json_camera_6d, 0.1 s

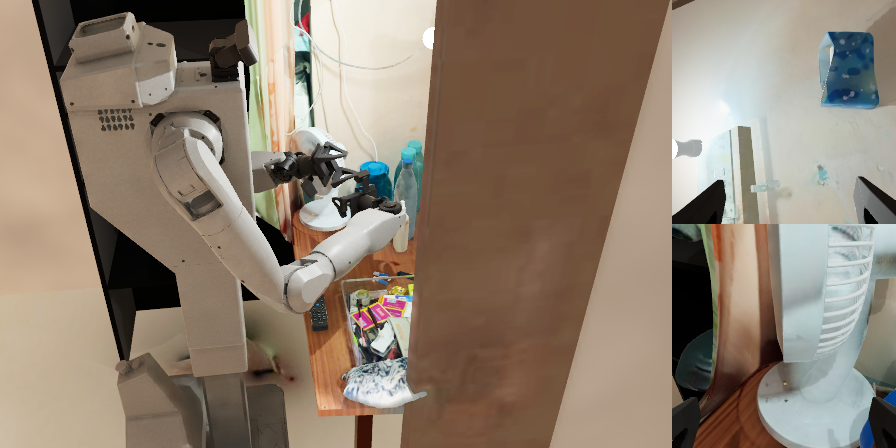R 32 -88 2156, -61 -30 73, 79 -33 52, 89. L 34 -159 1845, 84 1 -54, 40 67 62, 67. Camera 1330, 0 -83 -56
{"right": {"position": [0.032, -0.088, 2.156], "rotation": [-0.083, -0.894, -0.439, 0.791, -0.327, 0.518], "gripper": 0.089}, "left": {"position": [0.034, -0.159, 1.845], "rotation": [-0.373, 0.740, -0.559, 0.397, 0.672, 0.625], "gripper": 0.067}}

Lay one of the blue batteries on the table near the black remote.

{"right": {"position": [0.036, -0.101, 2.163], "rotation": [-0.070, -0.879, -0.472, 0.780, -0.343, 0.523], "gripper": 0.090}, "left": {"position": [0.034, -0.159, 1.845], "rotation": [-0.373, 0.741, -0.558, 0.397, 0.671, 0.626], "gripper": 0.067}}
